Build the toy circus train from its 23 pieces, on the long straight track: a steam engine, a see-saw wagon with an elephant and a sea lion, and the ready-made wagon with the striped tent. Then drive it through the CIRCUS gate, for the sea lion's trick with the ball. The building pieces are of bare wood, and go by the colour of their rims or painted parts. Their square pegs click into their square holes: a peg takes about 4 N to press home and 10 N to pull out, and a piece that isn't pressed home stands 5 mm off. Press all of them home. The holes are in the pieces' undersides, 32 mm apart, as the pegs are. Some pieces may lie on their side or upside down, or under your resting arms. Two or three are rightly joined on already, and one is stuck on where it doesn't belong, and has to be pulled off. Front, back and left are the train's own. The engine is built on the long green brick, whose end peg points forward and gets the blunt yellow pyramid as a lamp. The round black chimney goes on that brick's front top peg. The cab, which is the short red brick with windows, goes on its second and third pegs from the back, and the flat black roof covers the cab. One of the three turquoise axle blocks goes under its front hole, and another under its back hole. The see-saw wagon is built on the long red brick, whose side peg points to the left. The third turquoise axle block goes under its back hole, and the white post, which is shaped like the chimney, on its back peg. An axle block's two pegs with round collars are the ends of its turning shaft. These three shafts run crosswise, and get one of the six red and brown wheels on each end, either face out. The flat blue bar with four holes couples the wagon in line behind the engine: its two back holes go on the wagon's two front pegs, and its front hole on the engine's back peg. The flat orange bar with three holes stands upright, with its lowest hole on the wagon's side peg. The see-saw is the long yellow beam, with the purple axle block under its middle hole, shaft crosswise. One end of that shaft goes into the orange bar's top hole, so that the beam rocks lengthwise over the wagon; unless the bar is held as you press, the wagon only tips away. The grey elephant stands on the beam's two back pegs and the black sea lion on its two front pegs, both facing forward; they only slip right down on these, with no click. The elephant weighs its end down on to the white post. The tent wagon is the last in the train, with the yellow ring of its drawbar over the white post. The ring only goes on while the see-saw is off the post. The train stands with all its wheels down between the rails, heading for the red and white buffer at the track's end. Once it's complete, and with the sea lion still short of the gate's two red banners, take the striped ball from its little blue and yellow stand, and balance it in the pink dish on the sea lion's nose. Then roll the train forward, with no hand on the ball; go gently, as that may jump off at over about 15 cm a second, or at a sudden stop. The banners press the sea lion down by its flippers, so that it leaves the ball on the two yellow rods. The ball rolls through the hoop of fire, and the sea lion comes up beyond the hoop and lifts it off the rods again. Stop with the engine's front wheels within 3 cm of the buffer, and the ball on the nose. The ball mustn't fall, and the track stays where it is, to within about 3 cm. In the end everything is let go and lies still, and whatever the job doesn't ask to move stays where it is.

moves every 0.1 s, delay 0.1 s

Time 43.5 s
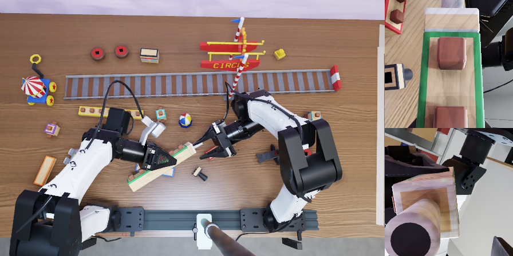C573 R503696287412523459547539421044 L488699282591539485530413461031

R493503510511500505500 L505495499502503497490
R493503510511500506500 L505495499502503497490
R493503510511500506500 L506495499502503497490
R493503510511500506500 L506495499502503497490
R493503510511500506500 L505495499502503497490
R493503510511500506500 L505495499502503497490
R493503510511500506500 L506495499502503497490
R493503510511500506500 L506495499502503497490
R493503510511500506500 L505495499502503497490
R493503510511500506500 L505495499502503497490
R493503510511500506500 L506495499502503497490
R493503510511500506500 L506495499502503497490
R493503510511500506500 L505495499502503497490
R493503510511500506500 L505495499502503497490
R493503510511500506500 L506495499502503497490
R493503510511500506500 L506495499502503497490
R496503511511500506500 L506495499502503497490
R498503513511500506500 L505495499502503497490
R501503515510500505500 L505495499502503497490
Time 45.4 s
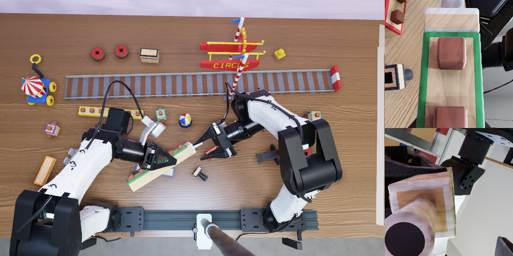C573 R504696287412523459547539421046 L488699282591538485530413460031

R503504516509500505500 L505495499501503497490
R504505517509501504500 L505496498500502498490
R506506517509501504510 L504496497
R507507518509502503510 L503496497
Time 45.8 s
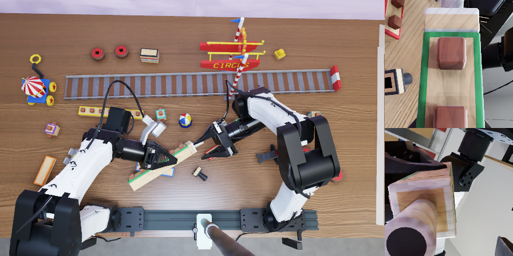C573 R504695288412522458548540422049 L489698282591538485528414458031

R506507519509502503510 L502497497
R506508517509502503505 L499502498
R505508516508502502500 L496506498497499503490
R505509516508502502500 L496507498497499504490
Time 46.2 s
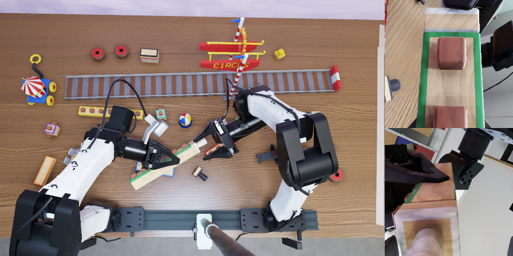C573 R505695288412521457548542423060 L491695282593534483523413456031

R505509516508503502500 L496507499497499503490
R505509516508503501500 L497507499498499503490
R505509516507503501500 L497506499499499503490
R504509514507502501500 L497505500
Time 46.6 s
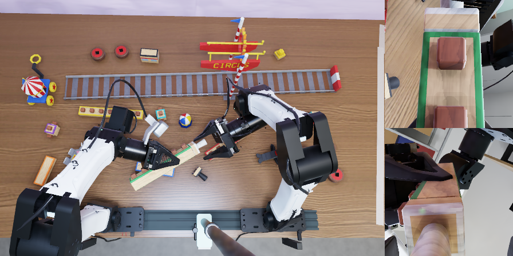C573 R505695289412521458547543423060 L491696281592534482524413457031

R502507510507501501500 L498505500
R500505506506500501500 L498504499
R499502503504500501500 L499502499
L499502499
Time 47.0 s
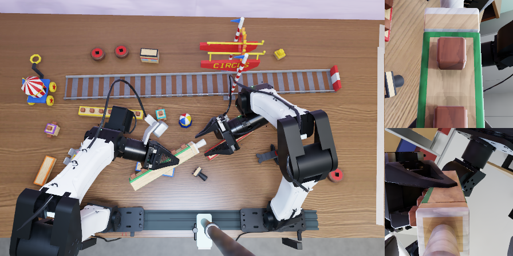C573 R506697292411523460546547425060 L490697282592536483526413458031

hold
hold
hold
hold
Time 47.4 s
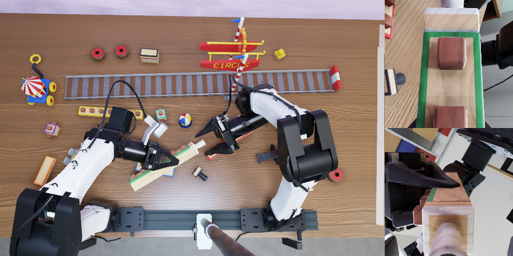C573 R506697292411523460546548425060 L490697281592536483526413458031

hold
R498498498
R496498496
R494498495
R494497494
R493496493
R492494494
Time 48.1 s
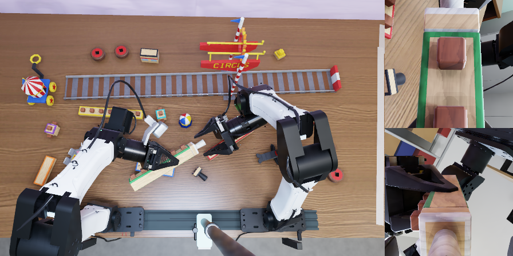C573 R505698292411524460546548425060 L490697281592536483526413458031

R491495494
R490495494
R491495495
R492495497
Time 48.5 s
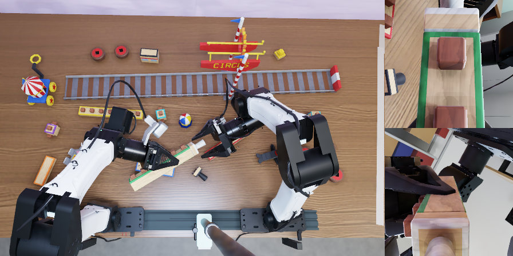C573 R503698290412525460547547426060 L490697281592536483526413458031

R494494498
R495494498
R496494497
R497493497
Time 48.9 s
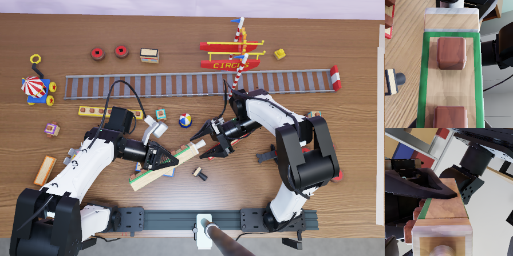C573 R502699290412525460547547425060 L490697281592536483526413458031

R497493497
R497493497
R498494497
R498496498
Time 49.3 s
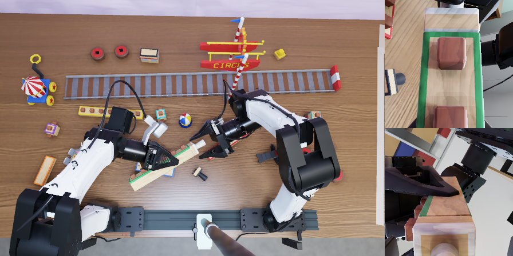C573 R502698290411524460546548425060 L490697281592536483526413458031

hold
hold
hold
R501501500499500500460
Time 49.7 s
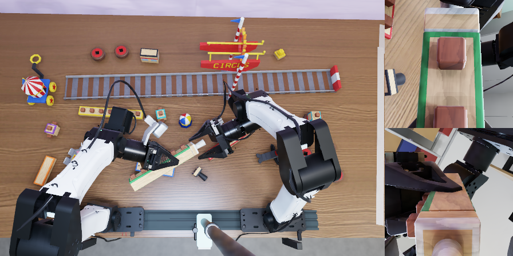C573 R502697290411523461545548425060 L490697281592536483526413458031

R501501500499500500460
R501501500499500500460
R501502499499500499471
R501502499499500499471
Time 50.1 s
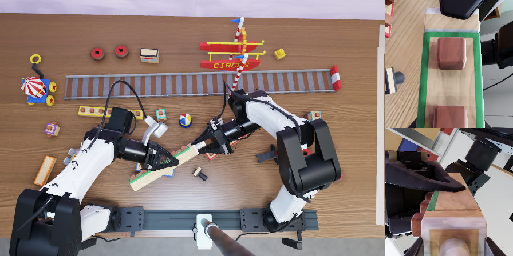C573 R501697290411522461545548425030 L490697281592536483526413458031

R501502499499500499471
R501502499
R501502499
hold
R501502499
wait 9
R503501501 L498499499
R506501502 L495500498
R508501503 L493500496
R510501505 L491500496
R512502507 L490500495
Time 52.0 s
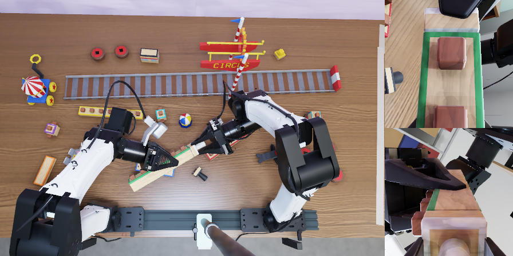C573 R501696289410520460544549425030 L490697281592535483525413458031

R515503508500500497490 L489501494
R515504508500501496490 L489502494
R516505508500501495490 L490503494498500502490
R516506507500502494490 L491503494498500503490
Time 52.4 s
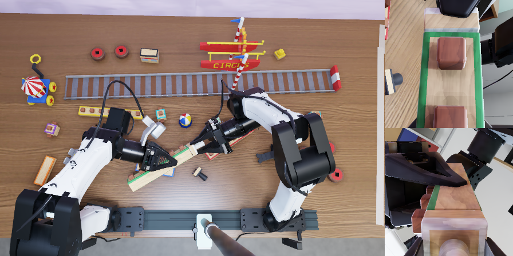C573 R501695289411517459544550426031 L489696281592534483524414456031

R517507508500502494490 L491504494497499503490
R517508508500502494490 L492505494497499503490
R516508508500502494490 L492505494497499503490
R517508508500502494490 L491505494497499503490
R517508508500502494490 L491505494496499503490
R516508508500502494490 L492505494496499503490
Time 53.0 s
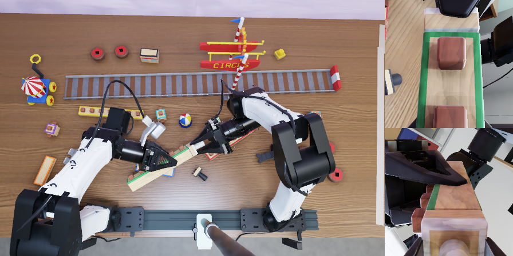C573 R500694289411517458544550426031 L489696281593534483523414455031

R516509509500502493490 L492505494496499503490
R516509509500502493490 L492505494496499503490
R516509509500502493490 L491505494496499503490
R517509509500502493490 L491505494496499503490
R500500500500500500490 L500500500500500500490
hold
R497500498 L504500503
R497501498 L503500502
R500500500 L501500501
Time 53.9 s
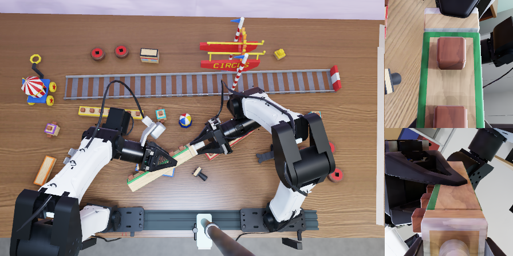C573 R500695289410517459544549425031 L489696280593534483524413457031

R503498504 L498499501
R503497504503499500490 L498498501503501499490
R505497504503499500490 L496498499503501499490
R507498506 L493499498
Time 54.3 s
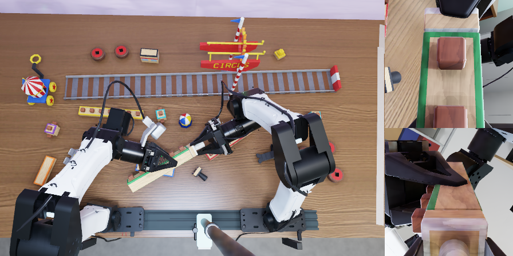C573 R501695289411516459544550425031 L489696280593534483523413456031

R507499506 L494499498
R509500507 L492500497
R512500508 L491500496
R512500509 L492501496
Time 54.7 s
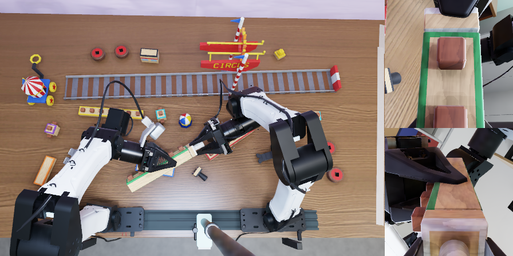C573 R500694289411515457544551426031 L488696280593533483522414454031

R513502509500502497490 L493501496
R513503508500502497490 L493502496
R513503509500502497490 L493502496497499501490
R513504509500502496490 L493503496497499502490
